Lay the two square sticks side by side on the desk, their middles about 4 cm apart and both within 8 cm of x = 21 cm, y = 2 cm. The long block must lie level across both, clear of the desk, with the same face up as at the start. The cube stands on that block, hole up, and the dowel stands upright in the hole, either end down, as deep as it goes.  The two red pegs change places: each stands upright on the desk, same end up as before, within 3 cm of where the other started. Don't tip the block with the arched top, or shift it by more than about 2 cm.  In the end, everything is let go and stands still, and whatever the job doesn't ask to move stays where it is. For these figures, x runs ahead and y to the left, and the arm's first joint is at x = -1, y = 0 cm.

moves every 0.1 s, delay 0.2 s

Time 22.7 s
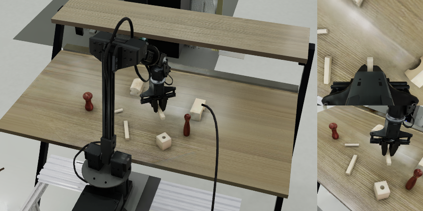C541 R500701480498600499405498469009

R479505484500510500491
R486502492500505500491
R492505495500502500491
R494508496500502500491
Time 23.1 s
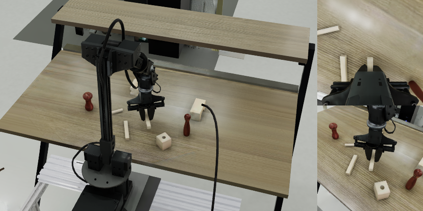C541 R493703473497600499401497483009

R494509495499503500491
R495508496
R495507496499501500491
R496506497499502500491
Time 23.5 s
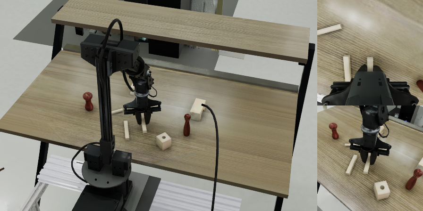C541 R491705472497600499401497487009

R497505498
R499506499
R500507500
R500505500
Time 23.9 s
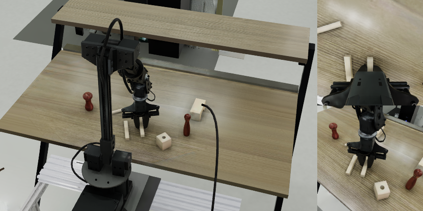C541 R490708471497600499401497489009

R499502499500501500514
R500500500500501500514
R500500500500500500511
hold
